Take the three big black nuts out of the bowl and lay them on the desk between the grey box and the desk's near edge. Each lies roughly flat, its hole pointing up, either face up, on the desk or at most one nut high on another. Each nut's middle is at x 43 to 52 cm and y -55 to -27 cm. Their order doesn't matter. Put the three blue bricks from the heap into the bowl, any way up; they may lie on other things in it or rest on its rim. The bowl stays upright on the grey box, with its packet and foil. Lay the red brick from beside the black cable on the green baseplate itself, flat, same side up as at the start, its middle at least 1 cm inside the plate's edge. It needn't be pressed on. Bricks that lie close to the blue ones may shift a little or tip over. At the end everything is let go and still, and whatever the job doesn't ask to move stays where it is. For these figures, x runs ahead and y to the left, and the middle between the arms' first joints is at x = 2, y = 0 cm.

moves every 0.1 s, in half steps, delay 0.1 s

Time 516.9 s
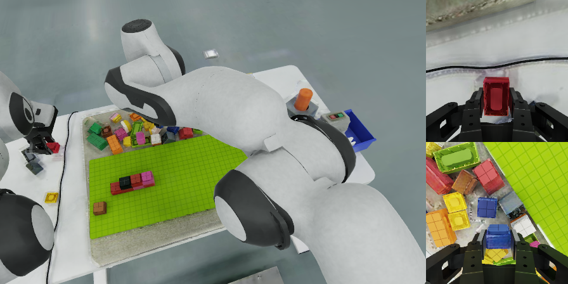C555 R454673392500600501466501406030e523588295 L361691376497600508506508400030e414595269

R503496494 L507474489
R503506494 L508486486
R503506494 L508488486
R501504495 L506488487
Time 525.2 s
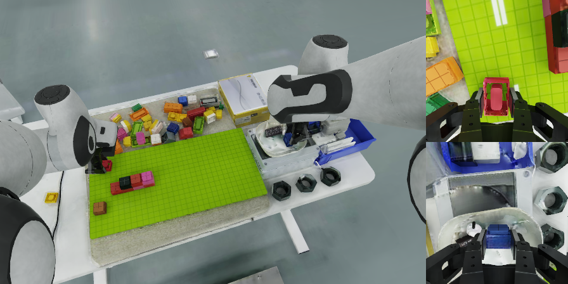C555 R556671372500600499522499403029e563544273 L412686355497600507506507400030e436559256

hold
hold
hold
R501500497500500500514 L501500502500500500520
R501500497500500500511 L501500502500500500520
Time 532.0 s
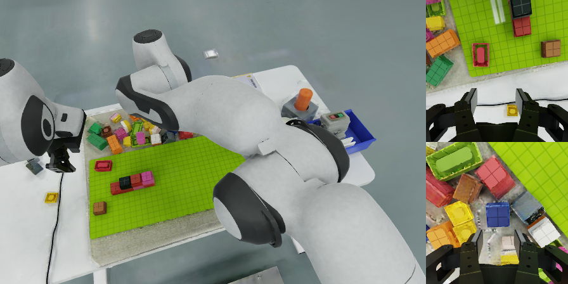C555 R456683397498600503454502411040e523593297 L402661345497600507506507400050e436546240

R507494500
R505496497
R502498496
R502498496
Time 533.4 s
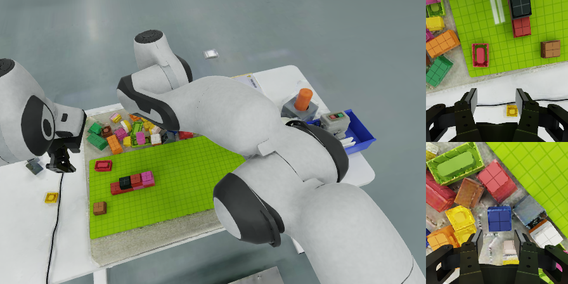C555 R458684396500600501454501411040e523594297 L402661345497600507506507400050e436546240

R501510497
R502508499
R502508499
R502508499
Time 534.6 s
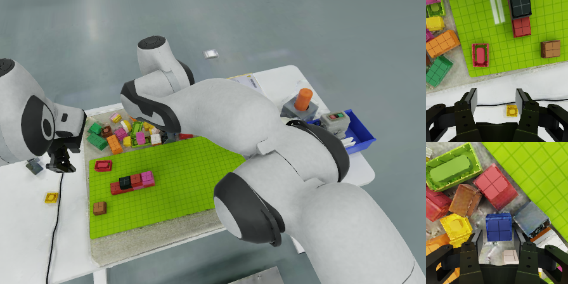C555 R459687396500600501453501411040e523593297 L402661345497600507506507400050e436546240

hold
hold
hold
hold
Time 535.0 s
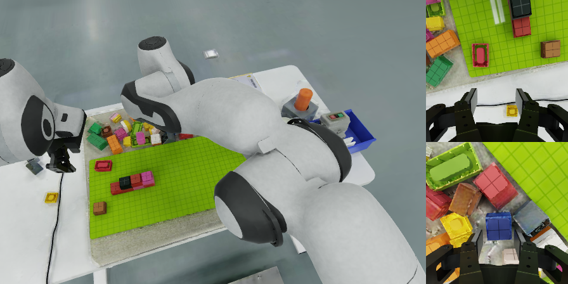C555 R459687395499600502453501411040e523592297 L402661345497600507506507400050e436546240

hold
hold
hold
R501502502501500502460
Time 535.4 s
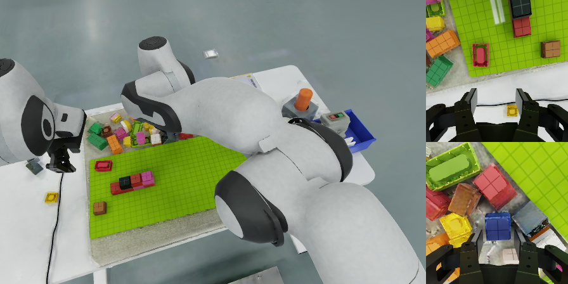C555 R459687395499600502454501411040e523592297 L402661345497600507506507400050e436546240

R499502503501500502460
R500502500500500500461
R499500498500500500471
R499500498500500500471
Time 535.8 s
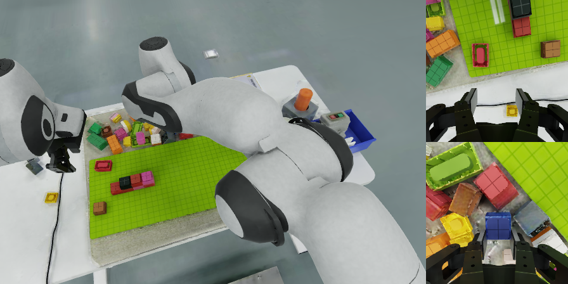C555 R459687395498600502454501411029e524591297 L402661345497600507506507400050e436546240

R499500498500500500471
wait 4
R498486501
R497474502
R493456504
R492440502
R492436502
R492434502
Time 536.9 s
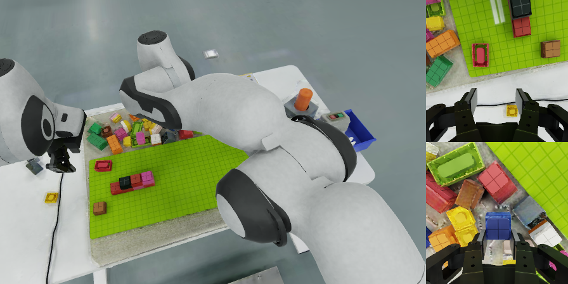C555 R458680396497600503454502411029e524589296 L402661345497600507506507400050e436546240

R492456502
R494478501
R496496500
R497504499
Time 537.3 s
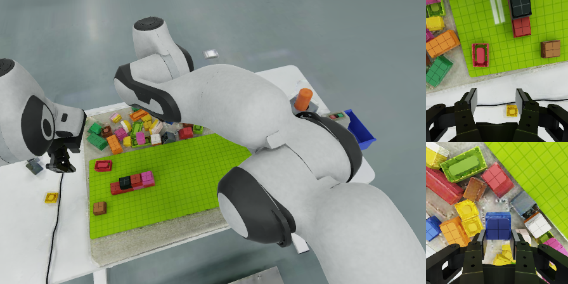C555 R457674396497600503454502411029e524587296 L402661345497600507506507400050e436546240

R498504501
R498504501
R497502502
R496502505
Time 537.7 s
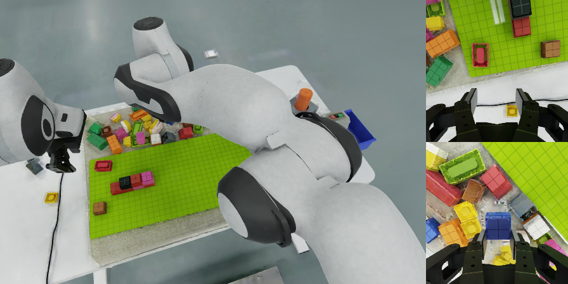C555 R458674396498600502454501411029e524587296 L402661345497600507506507400050e436546240

R496504505
R499504505
R500504504
hold
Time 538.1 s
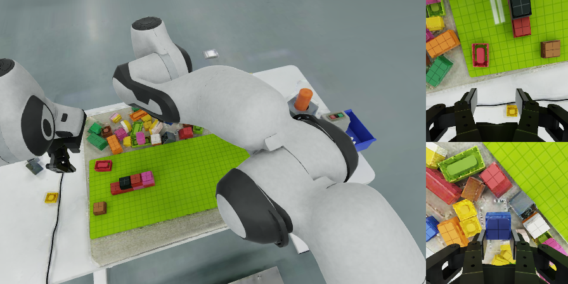C555 R457675396498600502454501411029e524589296 L402661345497600507506507400050e436546240

hold
R503496501
hold
hold
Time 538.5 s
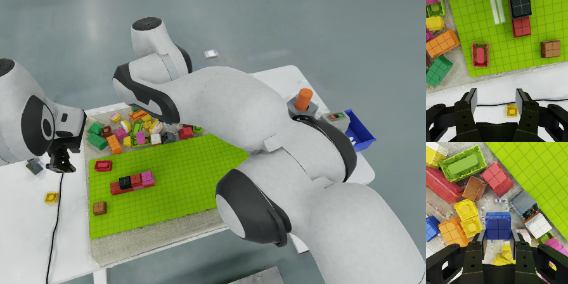C555 R457675397498600503454501411029e524589296 L402661345497600507506507400050e436546240

hold
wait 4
R518492494
R532486488500496500490
R556474481500492500490
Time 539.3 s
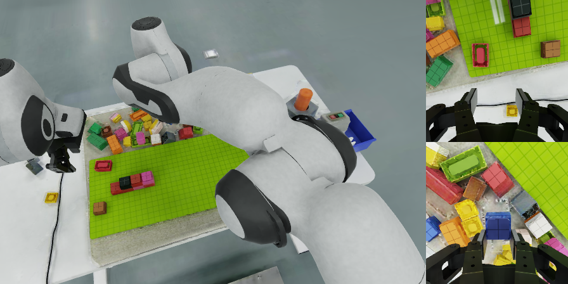C555 R457675397498600503454502411029e524588296 L402661345497600507506507400050e436546240

R575466473500486500490
R589458467499480503490
R597456460499478503490
R600458456499476503490
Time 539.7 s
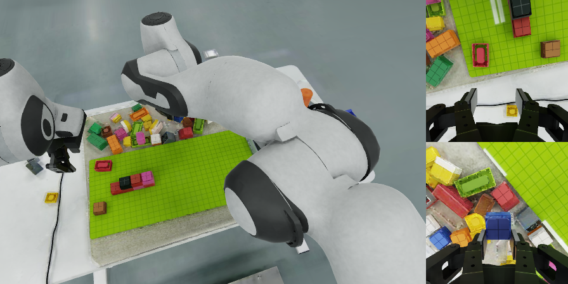C555 R468670396499600503458502409029e528578293 L402661345497600507506507400050e436546240

R597462451499474503490
R593466449499472503490
R590470448499472503490
R589474446500472504490
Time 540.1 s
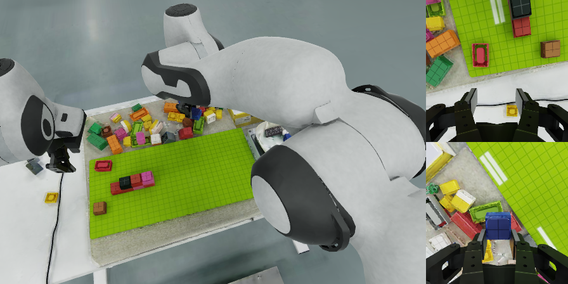C555 R483664392500600501468501405029e536565289 L402661345497600507506507400050e436546240

R588478449502470503490
R587480447502470503490
R587482447502468503490
R587486447502468503490
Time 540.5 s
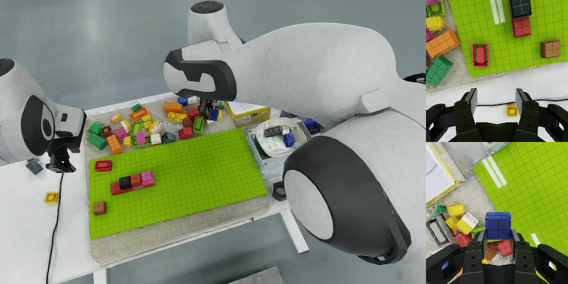C555 R495661388499600501477501403029e542557284 L402661345497600507506507400050e436546240

R587488447503468505490
R587492447503468505490
R587494447503468505490
R585496447502468503490
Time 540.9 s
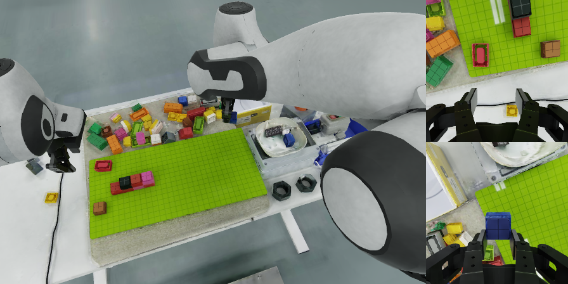C555 R509659383499600501490500400029e548551279 L402661345497600507506507400050e436546240

R583498448502470503490
R581498449503470505490
R582500450503470505490
R583500452505472504490
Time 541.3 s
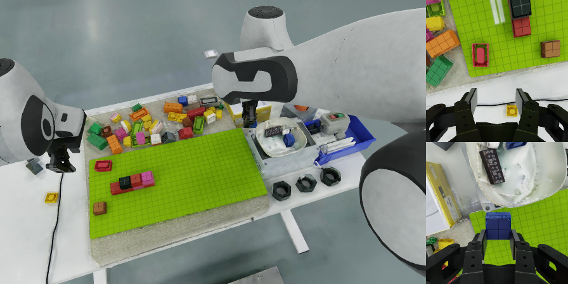C555 R525659377498600499504499400029e554545274 L402661345497600507506507400050e436546240

R581500453504474502490
R575504454504476502490
R570510457504476502490
R553526465505478504490
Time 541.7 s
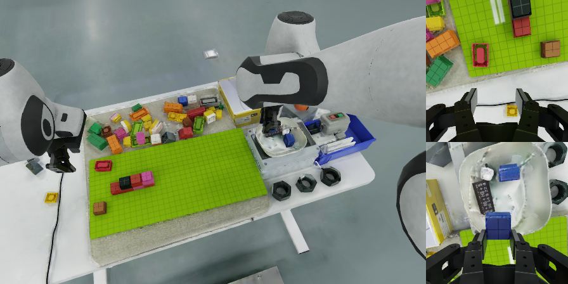C555 R536659373498600499512499401029e558543270 L402661345497600507506507400050e436546240

R540542470505480504490
R522552478504484502490
R509552483504486502490
R499542491504488502490
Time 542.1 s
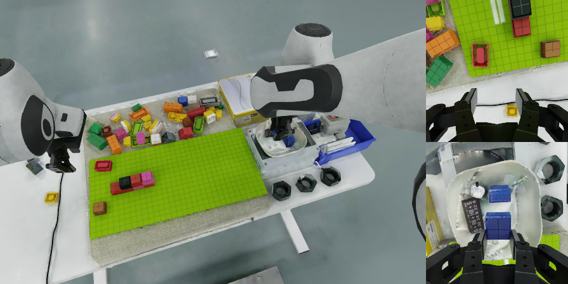C555 R543665370497600499518499402029e560542269 L402661345497600507506507400050e436546240

R498540497504490502490
R500536500503492501490
R501534502503492501490
R501528502504492502490
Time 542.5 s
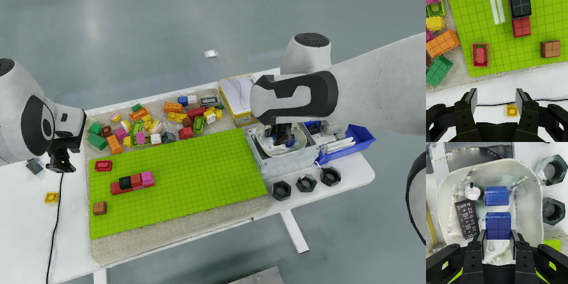C555 R543668369497600499519499402029e560543270 L402661345497600507506507400050e436546240

R505526504504492502490
R506526503504492502490
R506526503504492502490
R504524502503492501490
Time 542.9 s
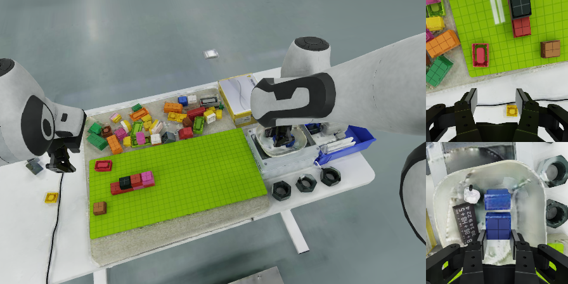C555 R545671370497600499519500402029e560543272 L402661345497600507506507400050e436546240

R504524502503492501490
R501520502503492501490
R499516503505492501490
R499514503505492501490
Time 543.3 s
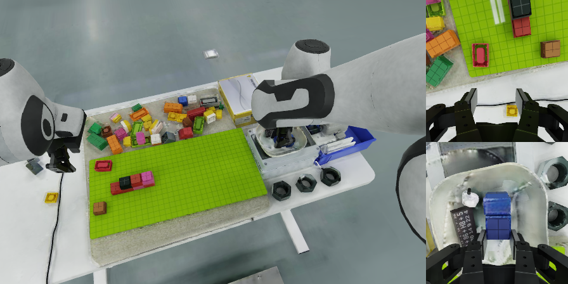C555 R545672370497600499519499402029e560544273 L402661345497600507506507400050e436546240

R498512501505492501490
R499512498503492501490
R499512498503490501490
R499512498503492501490
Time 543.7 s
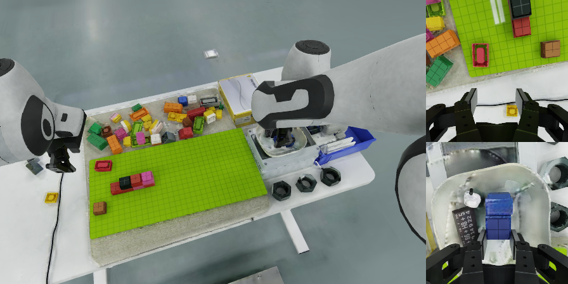C555 R545673370497600500520500402029e560544273 L402661345497600507506507400050e436546240

R497508499
R497504499
hold
hold
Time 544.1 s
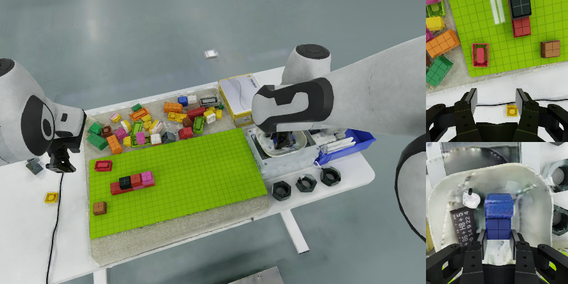C555 R545674370497600501522501403029e560544273 L402661345497600507506507400050e436546240

hold
hold
hold
R500498500500500500514
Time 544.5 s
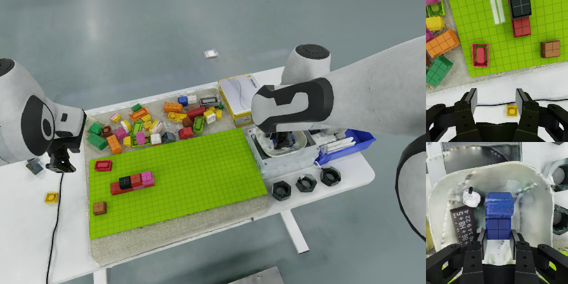C555 R545674370497600501523501403029e560544273 L402661345497600507506507400050e436546240

R500498500500500500511
R500498500500500500511
R500498500500500500506
hold
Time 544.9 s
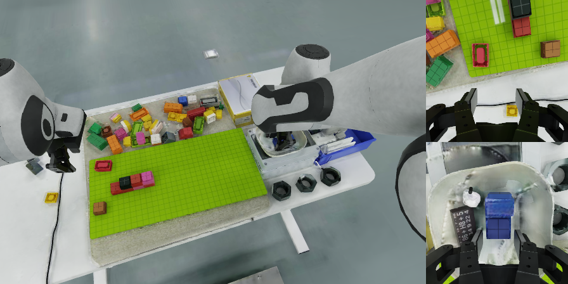C555 R545674370497600501523501403040e560544273 L402661345497600507506507400050e436546240

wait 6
R500484500
R500472500
R495450503
R489434504
R472432516498500501507
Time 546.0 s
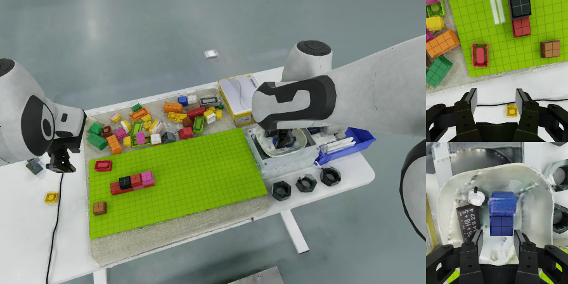C555 R544669371496600502523503403040e561543272 L402661345497600507506507400050e436546240

R456436528500502500507
R439458538500502500507
R429478545500504500500
R422498549502504499500
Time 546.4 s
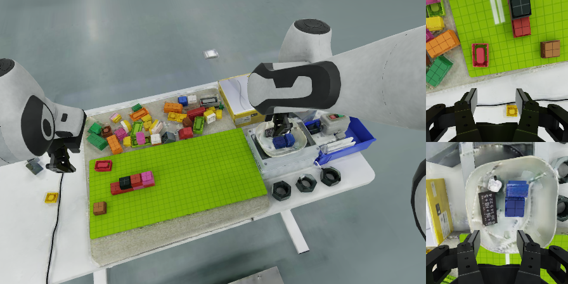C555 R537660376495600505524506403047e560543270 L402661345497600507506507400050e436546240

R421514555502504499500
R421522559502506499500
R422524566503506501500
R422522568504506500500
